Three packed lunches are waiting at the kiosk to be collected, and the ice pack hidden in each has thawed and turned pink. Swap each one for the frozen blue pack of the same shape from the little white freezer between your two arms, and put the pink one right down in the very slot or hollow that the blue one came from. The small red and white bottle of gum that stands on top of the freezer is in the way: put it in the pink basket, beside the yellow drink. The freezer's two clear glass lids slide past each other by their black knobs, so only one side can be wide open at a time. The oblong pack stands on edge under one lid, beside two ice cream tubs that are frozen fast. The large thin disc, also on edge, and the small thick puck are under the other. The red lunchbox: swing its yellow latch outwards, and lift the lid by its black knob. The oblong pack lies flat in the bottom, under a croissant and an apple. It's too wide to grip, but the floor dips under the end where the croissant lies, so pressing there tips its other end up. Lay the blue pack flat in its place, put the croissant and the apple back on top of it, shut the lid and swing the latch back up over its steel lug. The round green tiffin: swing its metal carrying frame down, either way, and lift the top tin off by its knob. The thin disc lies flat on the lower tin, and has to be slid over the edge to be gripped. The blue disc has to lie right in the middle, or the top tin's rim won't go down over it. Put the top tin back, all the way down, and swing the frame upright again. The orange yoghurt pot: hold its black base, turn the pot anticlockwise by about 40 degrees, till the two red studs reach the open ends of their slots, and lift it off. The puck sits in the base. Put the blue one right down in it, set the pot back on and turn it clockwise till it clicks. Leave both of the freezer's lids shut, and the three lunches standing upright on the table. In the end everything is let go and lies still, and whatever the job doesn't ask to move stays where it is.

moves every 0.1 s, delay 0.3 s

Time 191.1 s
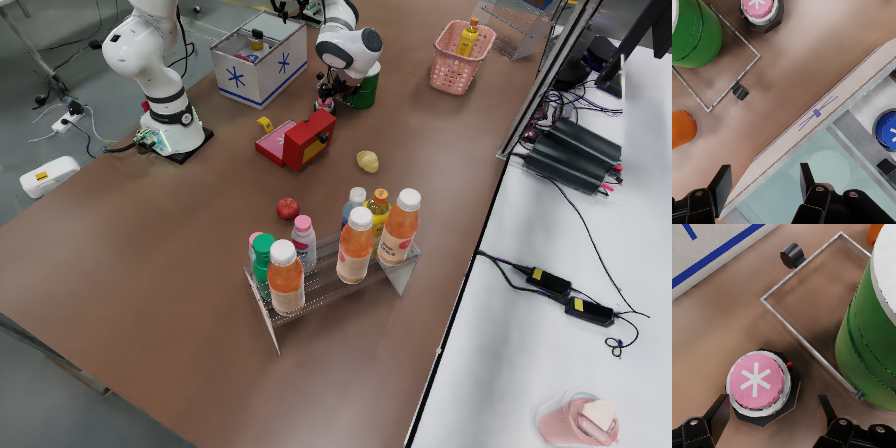C554 R504705536476588540595511531073e432568483 L466662586511599499405511470062e498553693

R486478500483524492500 L458496476506527504511
R486479498483523492500 L458499475506527504509
R487479498483523492500 L459502474506527504500
R489480496488518494500 L461511473505526503500
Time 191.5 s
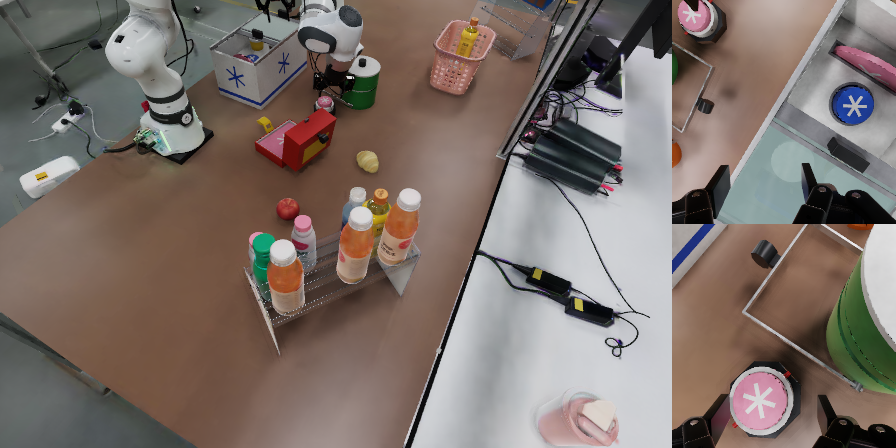C554 R502703539488594531599509511073e425563489 L455660582508600502401508493068e497556686

R492481495493513496500 L465517473504524503500
R495482492497508497500 L473518476503520502500
R498483490499506497500 L479519479502516502500
R498484491499506498500 L484516481502513502500
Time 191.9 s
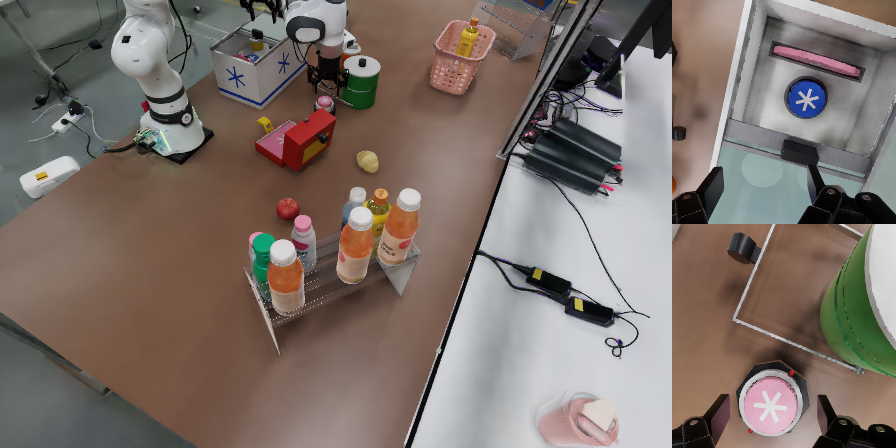C554 R499702541498599516600503493073e419559495 L441661577506600507403504523072e495562675

R497484493500505498500 L488513484501511502500
R497484496500504498500 L491510485501509501500
R497486499500503498500 L493508487500508501500
R498489502 L493506488500507501500
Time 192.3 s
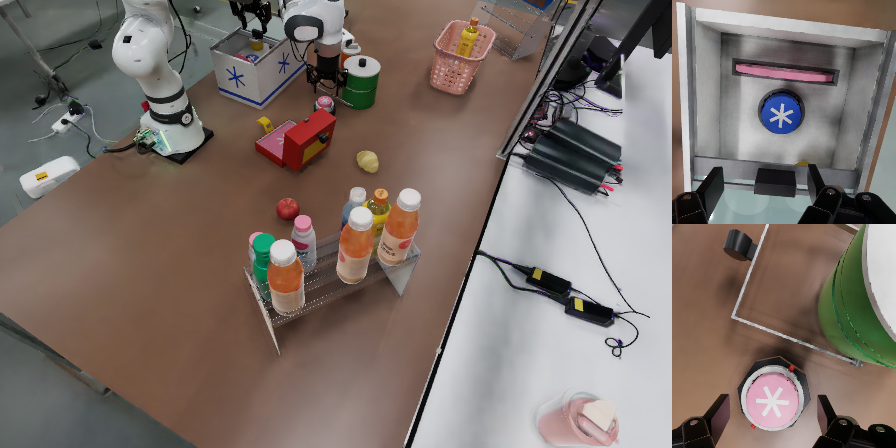C554 R499701539499599515599502490073e417558495 L435668574505599509407501536072e493568668

R499494503 L494505488499506501500
R500499502 L495505488499506501500
R501503501 L495505488499506501500
R502504501 L496504489500505501500
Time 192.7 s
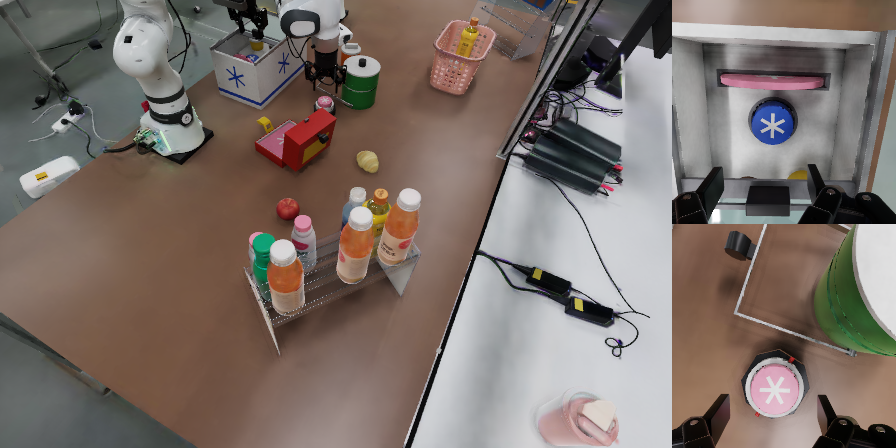C554 R499697538502599514599500488073e413557496 L433670573505599510408500540072e492570665

R502504501 L497502490499504501500
R502503502 L499500490499503501500
R502503502 L500499491
R502503502 L501498491
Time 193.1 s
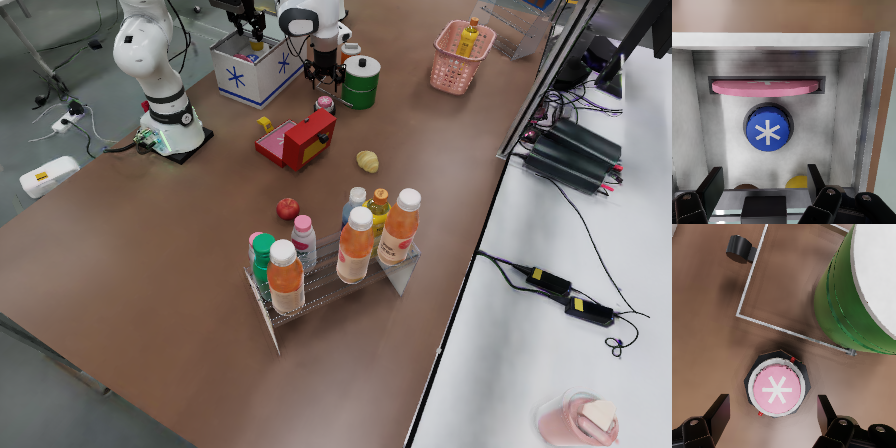C554 R498697538502599515599500486073e412556496 L431672572505599511410500544072e491572663

R502503502 L501498491
R502503502 L501499493
R503503502 L501500495
R503502502 L501500498
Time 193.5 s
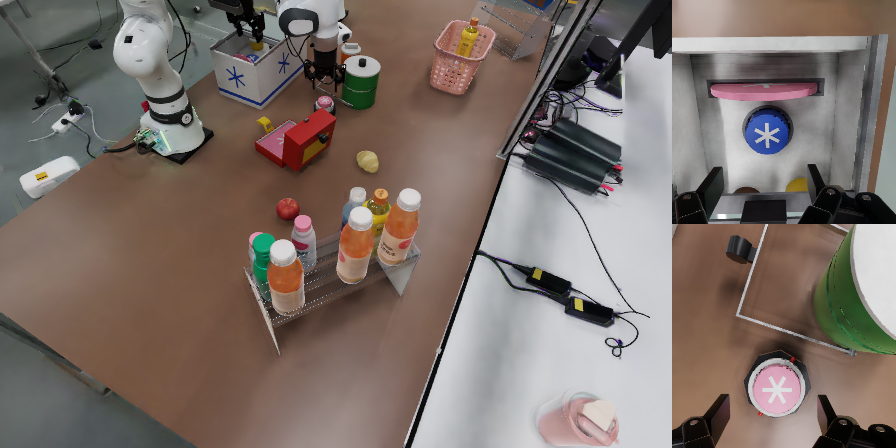C554 R498697538502599515599500487073e412556496 L431672571505599510411500545072e491573662

R504501502
R503500501
R502500501
hold
